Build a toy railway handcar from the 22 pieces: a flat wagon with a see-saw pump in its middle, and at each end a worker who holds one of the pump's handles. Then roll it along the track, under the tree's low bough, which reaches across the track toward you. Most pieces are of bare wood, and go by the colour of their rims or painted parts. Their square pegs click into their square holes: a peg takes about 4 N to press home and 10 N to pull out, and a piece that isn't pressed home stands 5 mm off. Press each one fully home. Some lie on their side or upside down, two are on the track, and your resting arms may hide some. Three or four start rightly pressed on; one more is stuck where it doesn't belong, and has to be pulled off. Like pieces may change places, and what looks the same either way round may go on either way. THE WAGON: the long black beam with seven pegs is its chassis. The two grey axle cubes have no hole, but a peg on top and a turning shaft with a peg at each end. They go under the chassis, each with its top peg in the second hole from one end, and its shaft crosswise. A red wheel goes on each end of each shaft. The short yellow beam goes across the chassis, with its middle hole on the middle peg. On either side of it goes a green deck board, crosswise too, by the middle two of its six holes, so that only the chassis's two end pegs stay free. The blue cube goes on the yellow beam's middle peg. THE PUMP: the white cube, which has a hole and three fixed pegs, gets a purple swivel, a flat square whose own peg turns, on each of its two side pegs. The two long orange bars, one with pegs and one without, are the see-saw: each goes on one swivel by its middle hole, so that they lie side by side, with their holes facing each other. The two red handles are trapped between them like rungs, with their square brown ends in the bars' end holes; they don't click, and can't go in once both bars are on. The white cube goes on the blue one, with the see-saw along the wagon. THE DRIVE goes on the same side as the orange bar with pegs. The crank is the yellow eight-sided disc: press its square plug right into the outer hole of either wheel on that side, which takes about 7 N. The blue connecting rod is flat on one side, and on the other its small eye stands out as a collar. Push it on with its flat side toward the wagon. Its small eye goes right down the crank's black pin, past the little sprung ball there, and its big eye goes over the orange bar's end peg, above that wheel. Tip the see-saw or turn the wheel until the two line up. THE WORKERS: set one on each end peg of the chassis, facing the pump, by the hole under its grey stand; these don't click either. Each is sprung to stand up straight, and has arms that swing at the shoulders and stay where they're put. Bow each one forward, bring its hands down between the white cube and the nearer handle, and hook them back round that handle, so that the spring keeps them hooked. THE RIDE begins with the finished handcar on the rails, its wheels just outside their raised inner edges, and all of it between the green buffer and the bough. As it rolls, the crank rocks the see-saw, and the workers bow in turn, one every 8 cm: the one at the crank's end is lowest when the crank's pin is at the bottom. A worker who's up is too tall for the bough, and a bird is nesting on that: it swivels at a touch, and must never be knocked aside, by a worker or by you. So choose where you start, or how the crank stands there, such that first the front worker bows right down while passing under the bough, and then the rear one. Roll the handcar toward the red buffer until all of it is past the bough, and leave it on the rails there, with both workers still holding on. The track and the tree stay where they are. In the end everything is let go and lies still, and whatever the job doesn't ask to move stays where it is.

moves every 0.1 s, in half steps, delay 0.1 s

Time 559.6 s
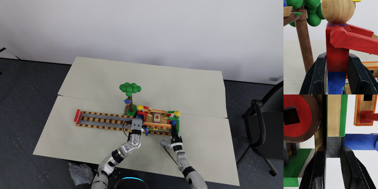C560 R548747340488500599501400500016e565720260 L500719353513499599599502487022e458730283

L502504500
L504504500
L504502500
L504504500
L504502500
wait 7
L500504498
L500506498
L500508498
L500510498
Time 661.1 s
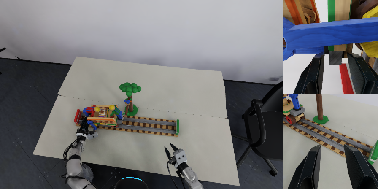C560 R535724307455527585589501546030e570715226 L419748353512501599500600499030e426721274

L502500500500500500495
L498500500500500500495
L496500500500500500495
L496500500500500500495
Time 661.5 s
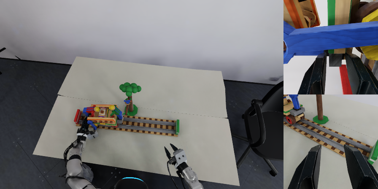C560 R535724307455527585589501546030e570715226 L420748354512501599500600499022e426721274

L500502500500500500495
L502502500500500500495
L502502500500500500495
L502502500500500500495
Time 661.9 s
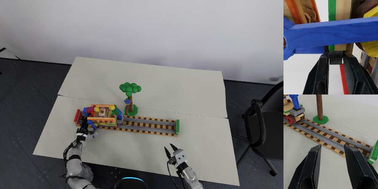C560 R535724307455527585589501546030e570715226 L419748354512501599500600499017e426721274

L502502500500500500495
L502502500498500500495
L502502500498500500495
L502502500500500500509
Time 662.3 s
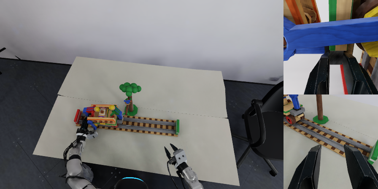C560 R535724307455527585589501546030e570715226 L419748354512501599500600499016e426720274

hold
hold
L522502498500504498500
L542502494500508498500
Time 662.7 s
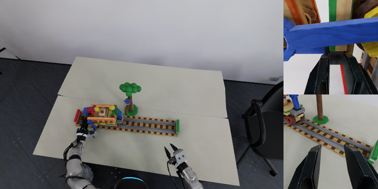C560 R535724307455527585589501546030e570715226 L419748354511501599499600499016e425720273

L560502494500512498500
L564502494500512498500
L560502494500512500500
L558502492498512500500
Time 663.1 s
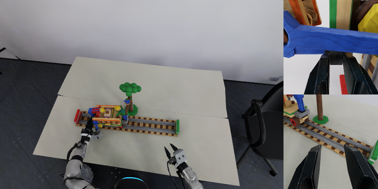C560 R535724307455527585589501546030e570715226 L429748353517500599500600500016e424719272

L558502492498512500500
L552502493498510500500
L542502496500508500500
L528500497
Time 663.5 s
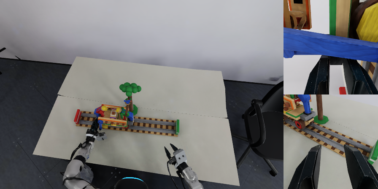C560 R535724307455527585589501546030e570715226 L436748352522501598500600499016e423719272

L522500498
L524500498500506498500
L528500497500508498500
L528500497500506498500
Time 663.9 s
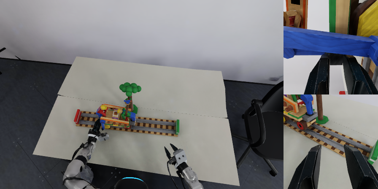C560 R535724307455527585589501546030e570715226 L439748352523501597499600499016e423719272

L530500497500508498500
L530500497500506498500
L524502498
L518500498
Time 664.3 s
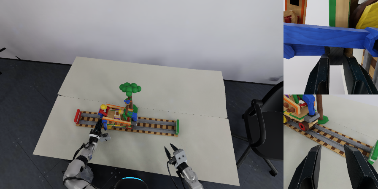C560 R535724307455527585589501546030e570715226 L442748351525501597500600499016e423719272

L514500499
L510500499
L510500499
L508500499
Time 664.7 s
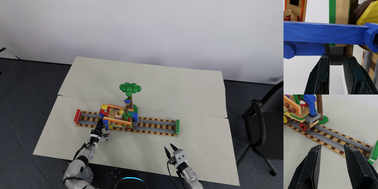C560 R535724307455527585589501546030e570715226 L443748351526501597500600499016e424719272

L508500499
L508500499
L508500499
L508500499
L508500499
L506500499
L504500500
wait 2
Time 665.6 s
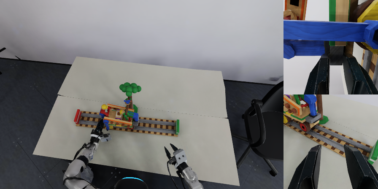C560 R535724307455527585589501546030e570715226 L444748351527501596500600499016e424719272

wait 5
L522500498500504500500
L544500496500508500500
L562500494500512500500
L568500493500514500500
L566500494500514502500
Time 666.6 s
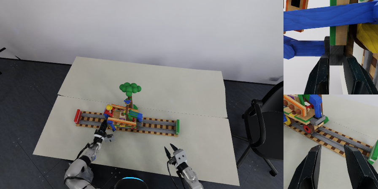C560 R535724307455527585589501546030e570715226 L450748350531501595501600499016e425720273

L566500494500514502500
L562500494500512502500
L554500493500510502500
L544500494500508502500
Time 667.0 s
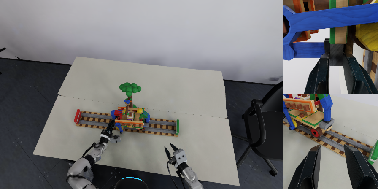C560 R535724307455527585589501546030e570715226 L462748349538501593500600499016e427721274

L528500495
L524498498
L520498498502504500500
L524498498
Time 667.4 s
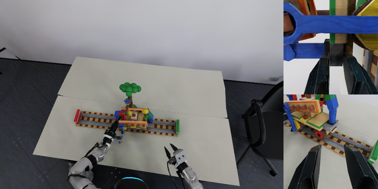C560 R535724307455527585589501546030e570715226 L466748349540501592500600499016e428722275

L522498498500506500500
L520500498
L520500498500504502500
L520500498
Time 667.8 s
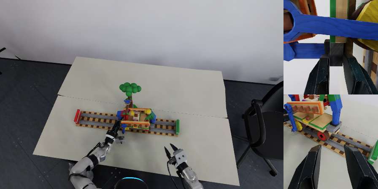C560 R535724307455527585589501546030e570715226 L469748349542501591501600499016e429722276

L514500499
L506498499
hold
L504498500
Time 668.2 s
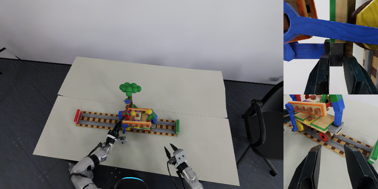C560 R535724307455527585589501546030e570715226 L471748348542501591500600499016e429723276

hold
hold
hold
hold
hold
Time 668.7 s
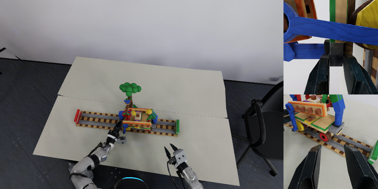C560 R535724307455527585589501546030e570715226 L471748348543501590500600499016e430723277

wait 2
L522500496502504500500
L546500494502508500500
L564500492500510500500
L567500491500510500500
L564500492500508500500
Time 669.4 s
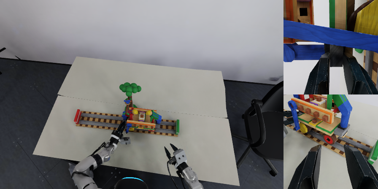C560 R535724307455527585589501546030e570715226 L480748347547501589500600499016e433724278

L554500493500508500500
L544500496500506500500
L526500497
L524498498
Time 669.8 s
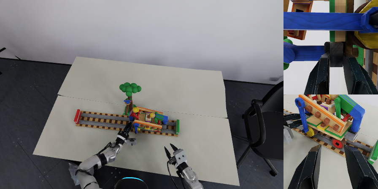C560 R535724307455527585589501546030e570715226 L488748346550501587500600499016e436725280

L518498498500502500500
L522500498
L520500498
L520500498500504500500
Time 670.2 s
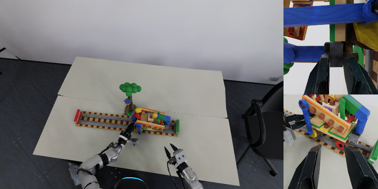C560 R535724307455527585589501546030e570715226 L490748346550501586500600499016e438726281

L520498498
L520498500
L514500499
L508498501
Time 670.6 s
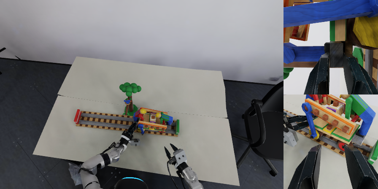C560 R535724307455527585589501546030e570715226 L493748346552502586499600499016e439726281

hold
hold
hold
L478500504502498500500
L454500506502494500500
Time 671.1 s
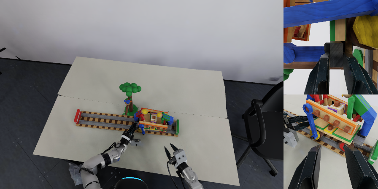C560 R535724307455527585589501546030e570715226 L494748346552501585500600499016e439726281

L436500506500490500500
L429500509500486500500
L431500509500484498500
L431500509500486498500
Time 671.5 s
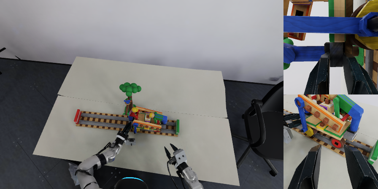C560 R535724307455527585589501546030e570715226 L483748347548501588499600500016e434725279

L429500509498486498500
L427500509498486498500
L427500509498484498500
L427500509500484498500
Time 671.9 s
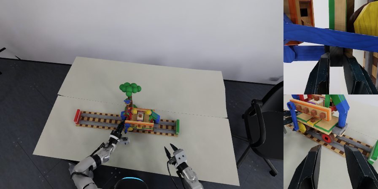C560 R535724307455527585589501546030e570715226 L472748348542501591499600499016e430723277

L425500509500484498500
L423502510500484498500
L421500510500484500500
L421502510500484500500
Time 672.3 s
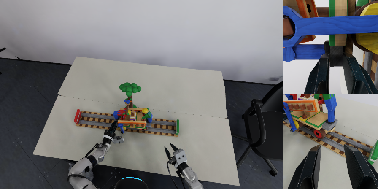C560 R535724307455527585589501546030e570715226 L463748349537501593500600500016e427722275

L420500508500484500500
L418502508498484500500
L416502508498482500500
L414502508498482500500e489500485
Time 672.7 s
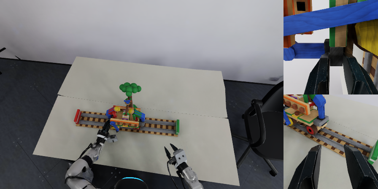C560 R535724307455527585589501546030e570715226 L452748350531500595500600500016e425720273

L414502508500482500500
L414500508500482502500
L416502508498484502500
L418502506498484500500
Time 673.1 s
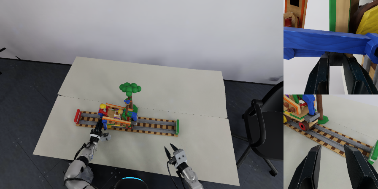C560 R535724307455527585589501546030e570715226 L439748352523500597500600500016e424720271

L418502504498484500500
L424502503498484500500
L436504502498486500500
L454504500498490500500
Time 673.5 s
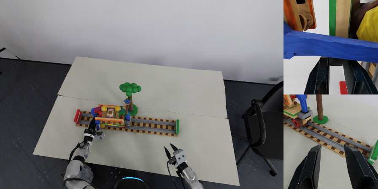C560 R535724307455527585589501546030e570715226 L430748353518500598500600500016e424720271

L464504499498490500500
L468504499498492500500
L464504499498492500500
L464504499498492500500
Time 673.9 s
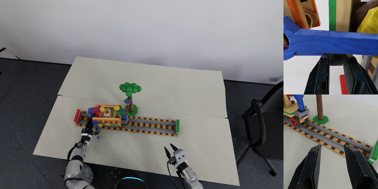C560 R535724307455527585589501546030e570715226 L426748353515500599500600500016e424720272

L466504499498492500500
L468504499498492500500
L470504499498492500500
L474504499498492500500
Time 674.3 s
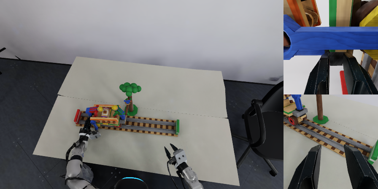C560 R535724307455527585589501546030e570715226 L423748354514500599500600500016e425721273

L478504496498492500500
L483504496498494500500
L484504498498494500500
L483504496
